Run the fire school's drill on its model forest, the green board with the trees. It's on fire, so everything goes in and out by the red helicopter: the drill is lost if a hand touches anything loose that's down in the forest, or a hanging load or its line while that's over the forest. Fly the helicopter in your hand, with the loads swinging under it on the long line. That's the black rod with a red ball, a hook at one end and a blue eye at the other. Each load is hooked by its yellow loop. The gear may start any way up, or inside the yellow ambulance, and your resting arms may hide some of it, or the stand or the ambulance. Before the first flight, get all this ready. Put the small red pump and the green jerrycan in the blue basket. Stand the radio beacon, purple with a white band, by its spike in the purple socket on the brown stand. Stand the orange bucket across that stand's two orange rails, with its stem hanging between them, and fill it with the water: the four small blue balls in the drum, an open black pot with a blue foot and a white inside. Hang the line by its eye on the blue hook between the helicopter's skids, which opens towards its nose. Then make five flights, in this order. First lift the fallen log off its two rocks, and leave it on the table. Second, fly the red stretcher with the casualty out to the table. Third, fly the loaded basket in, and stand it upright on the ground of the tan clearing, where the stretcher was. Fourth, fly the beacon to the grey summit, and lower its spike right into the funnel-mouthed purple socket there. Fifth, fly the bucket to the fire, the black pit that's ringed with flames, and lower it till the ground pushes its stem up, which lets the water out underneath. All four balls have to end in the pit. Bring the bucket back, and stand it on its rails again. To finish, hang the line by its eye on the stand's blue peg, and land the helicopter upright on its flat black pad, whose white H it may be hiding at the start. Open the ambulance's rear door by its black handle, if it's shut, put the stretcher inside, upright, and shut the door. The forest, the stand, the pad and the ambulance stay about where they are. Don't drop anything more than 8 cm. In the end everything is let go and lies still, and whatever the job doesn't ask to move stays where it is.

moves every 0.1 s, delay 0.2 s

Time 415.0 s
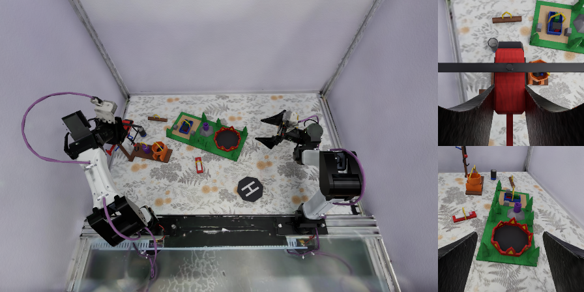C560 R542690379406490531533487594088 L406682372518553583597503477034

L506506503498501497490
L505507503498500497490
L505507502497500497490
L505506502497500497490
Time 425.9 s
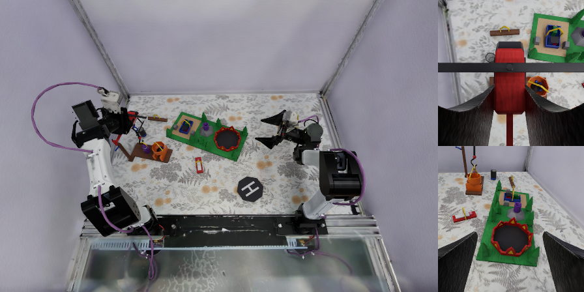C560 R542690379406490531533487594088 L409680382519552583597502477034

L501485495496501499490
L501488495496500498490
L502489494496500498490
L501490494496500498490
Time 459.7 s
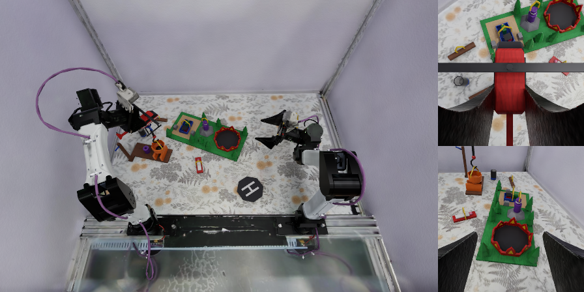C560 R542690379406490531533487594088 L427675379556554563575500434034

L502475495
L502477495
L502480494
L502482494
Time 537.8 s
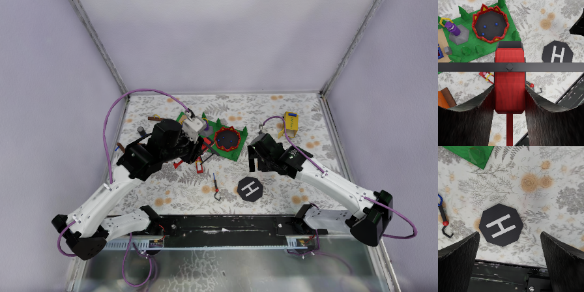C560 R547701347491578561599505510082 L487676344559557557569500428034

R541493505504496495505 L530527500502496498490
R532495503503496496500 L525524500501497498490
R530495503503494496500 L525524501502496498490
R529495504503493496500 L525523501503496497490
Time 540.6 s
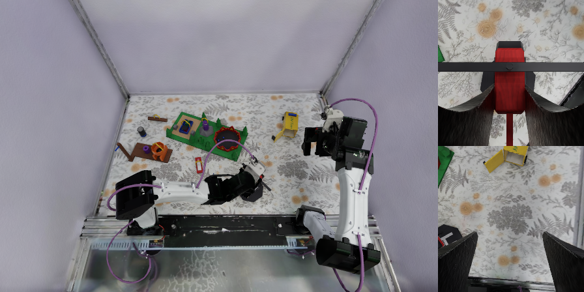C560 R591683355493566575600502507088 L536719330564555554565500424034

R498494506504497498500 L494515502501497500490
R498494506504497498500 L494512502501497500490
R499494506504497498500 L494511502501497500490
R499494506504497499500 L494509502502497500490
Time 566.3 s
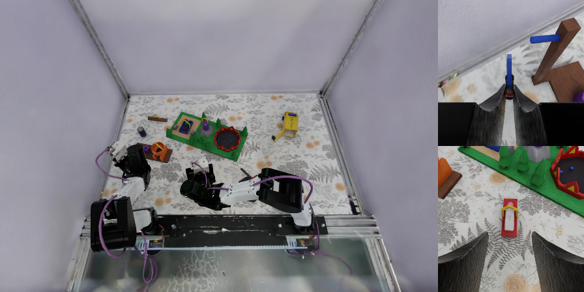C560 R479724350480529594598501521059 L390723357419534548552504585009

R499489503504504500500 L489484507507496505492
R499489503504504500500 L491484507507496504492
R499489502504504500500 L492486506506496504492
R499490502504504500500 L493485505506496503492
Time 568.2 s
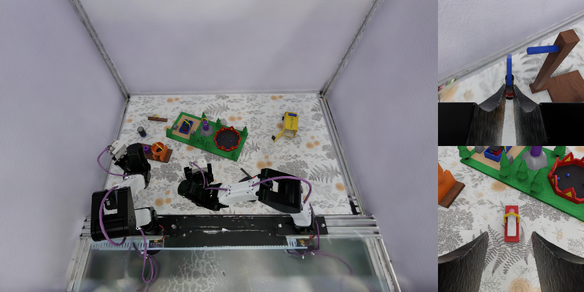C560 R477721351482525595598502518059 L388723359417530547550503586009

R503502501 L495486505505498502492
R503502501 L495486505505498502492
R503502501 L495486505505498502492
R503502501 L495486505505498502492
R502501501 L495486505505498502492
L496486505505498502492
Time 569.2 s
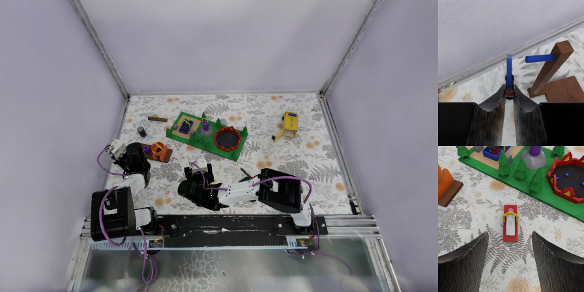C560 R478721351483525595598501518059 L387721360416528547549501587009

L498495501
L498495502
L499495502
L499495502
L499495502
L499495502
L499495502
L499495501
L499496501
L499497500
L499498500
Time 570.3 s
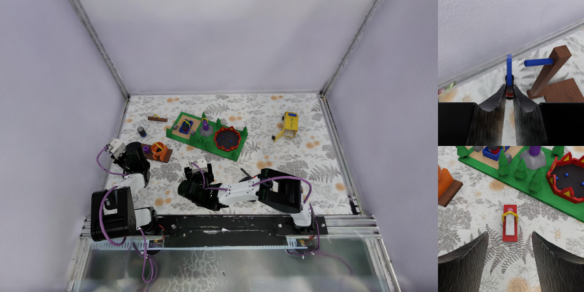C560 R478721351483525595598500518059 L387720360416527547549501587009

L499498500
hold
hold
hold
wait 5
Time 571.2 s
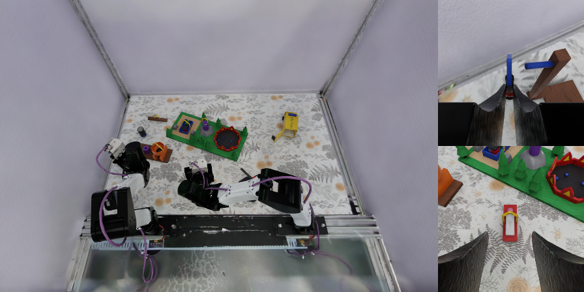C560 R478721351483525595598500518059 L386719360416527547549500587009

hold
L501501502
L500501505
L500501508
L501503509
L501505506
L501504504
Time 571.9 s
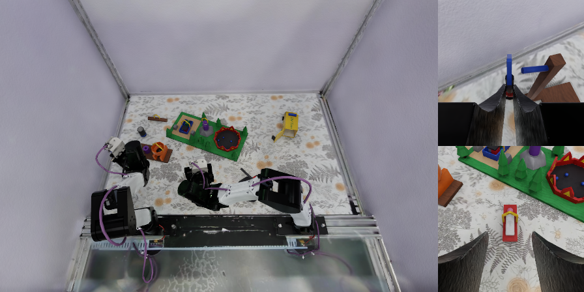C560 R478721351483525595598500518059 L386718362416526547549500587009

L501503502
L502502502
L502503502
L501503502
L501503502
L501503502
L502503502
L502503502
L501503502
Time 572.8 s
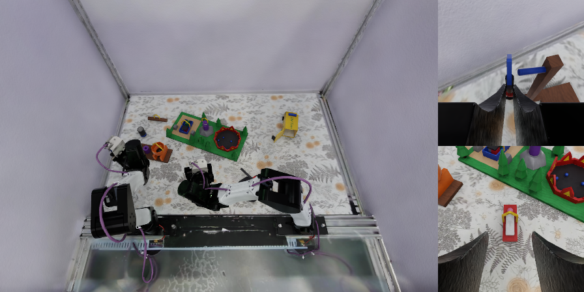C560 R478721351483525595598500518059 L386719362416527547549500587009

L501502501
L501502502
L502501502
L502502501
L502501501
L501502501
L501502501
L502502501
L502502501
L502502501
L501502501
L501502501
hold
L501501501
L501501501
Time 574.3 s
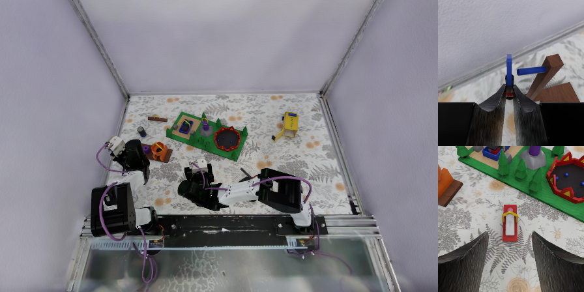C560 R478721351483525595598500518059 L386719363416527547549501587009

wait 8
L501501502
L502502505
L502503507
L503502509
L503501509
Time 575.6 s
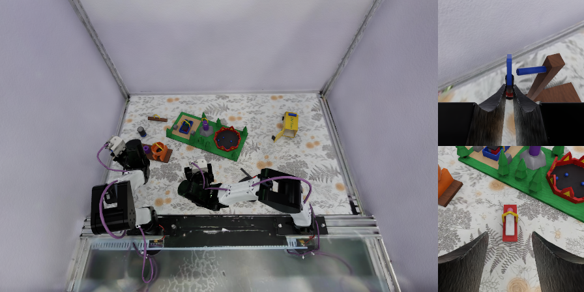C560 R478721351483525595598500518059 L386720363415527546548502588009

L503502509
L504503509
L504503508
L504504505
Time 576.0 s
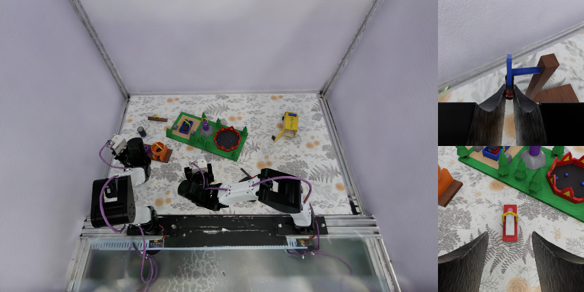C560 R478721351483525595598500518059 L386721365415526545547501588009

L503503502
L503503501
L502503501
L503503501
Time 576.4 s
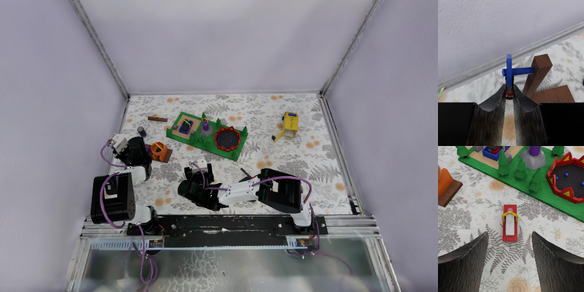C560 R478721351483525595598500518059 L386721366415526545547501588009

L503503501
L503503501
L503503501
L502503501
L502503501
L502503501
L502502501
L502503501
L502502501
L502502501
L502502501
L502502500
L502502501
L502502500
L502502500
L502502500
L501502500
L501502500
L501502500
L501502499499501500514
L501502500499501500512
L501502499499501500511
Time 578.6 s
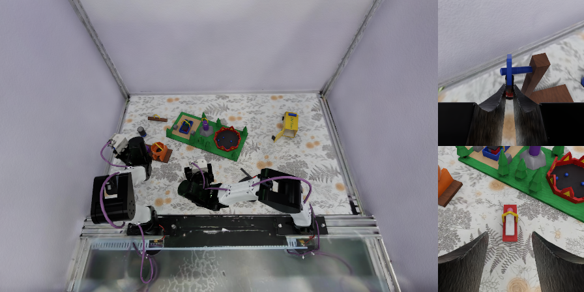C560 R478721351483525595598500518059 L387721367415526546548500588009

L501502499
L501502499
L501502499
L501502499
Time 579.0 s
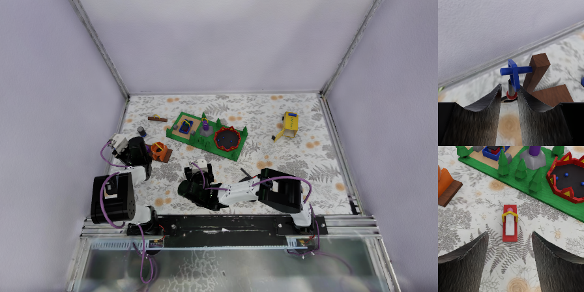C560 R478721351483525595598500518059 L387721367415526546548500588020

L501502499
L501502499
L501502499
L500502499
L500502498
L500502498
L499502498
L499502498
L500502498
L499502498
L499502498
L499502498
L499502498
L499502498
L499502498
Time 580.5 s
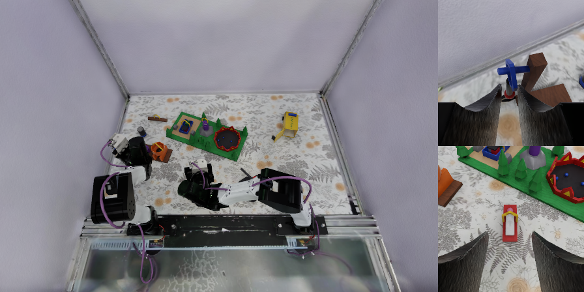C560 R478721351483525595598500518059 L387721367416526547549500587020

L499502498
L500502498
L500502498
L500502498
L500502498
L500502498
L500502498
L500502498
L500502498
R500506501 L503502496
R499512502 L506501494
R498524504 L514499490
R497533507 L520494486
R496536509 L524489481499500499500
R496532512 L525487477498500499500
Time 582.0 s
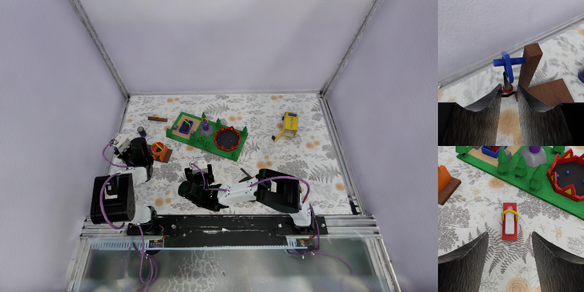C560 R478724351483525595598500518059 L390721367417527549551501586020

R495520513 L521487477495505498514
R494511511500499504500 L518487478491509498514
R494504508500498503500 L515486481489514498522
R493502505500498503500 L517485486486519497513
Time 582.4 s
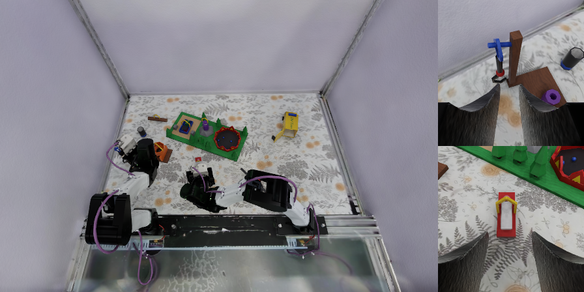C560 R479735353485525596599497517059 L399715364421526555557498582029

R494503503 L518483490485522497522
R496504503 L520480494485525496514
R496505503 L520477495486526496522
R497505503 L520477494486526496513
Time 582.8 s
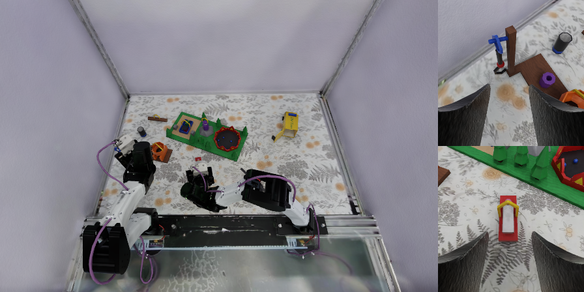C560 R478734354484524596599499517059 L405709360434534567572503570059

R497505503 L522477493486527496520
R497505502 L523477493486528496512
R497505502 L523476492487528496514
R497505502 L524476491487528496506
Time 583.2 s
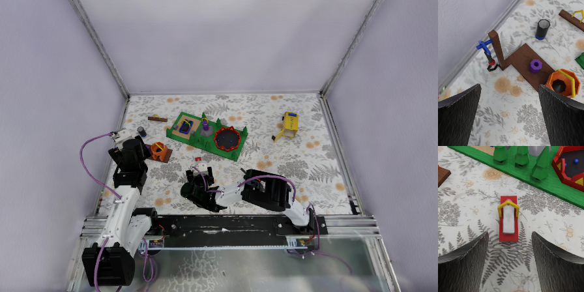C560 R478734354484524596599500517059 L409701358452543576586506551082

R497505502 L525475491488529496505
R497505502 L526474491489529495500
R497505502 L525476491489528495500
R498503502 L524479491490525495500
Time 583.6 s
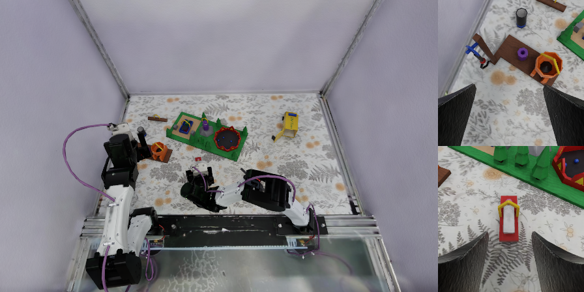C560 R478735354484524596599500517059 L414693357472552580595507529088

R498500502 L523483491491523496500
R498499501 L520485491493519496500
R498499501 L517486491495516496500
R499499501 L514484492497513497500
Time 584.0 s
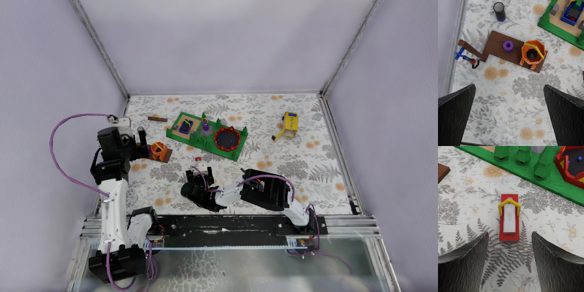C560 R477736354483525595598499518059 L418689356491561578600505508088

L512484493498512497500
L510485494498510498500
L509485495498509498500
L510484495499509498500
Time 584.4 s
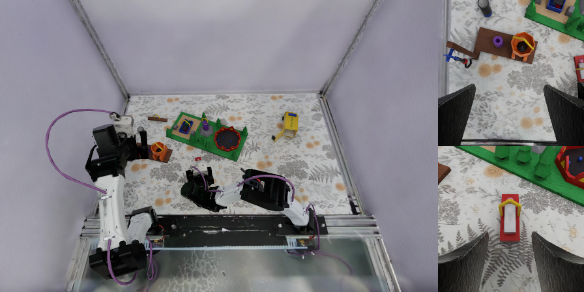C560 R477736354483525595598500518059 L421687354500564576600503498088

L508486496500506498500
L506488496501504498500
L504490496501503498500
L503489497
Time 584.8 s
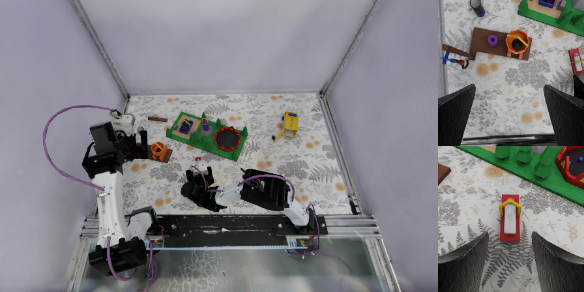C560 R477736355483525595598500518059 L422686354505566575600502492088

L503489498
L503488498
L503488499
L503488499
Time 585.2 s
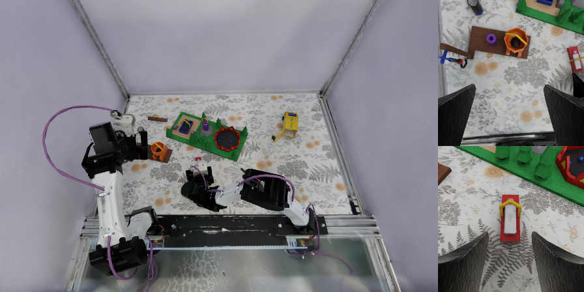C560 R477736355482525595598500518059 L422686353506567574600501492088

L503488499
L503488499
L503488499
L503488499
L503488499
L502489499
L502494499
L501498498
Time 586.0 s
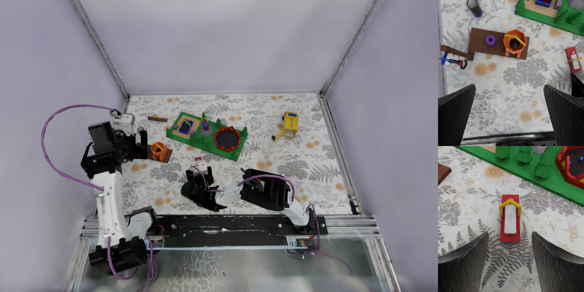C560 R477736355482525595598500518059 L423684354507565576600501490088

L501500498
hold
hold
hold
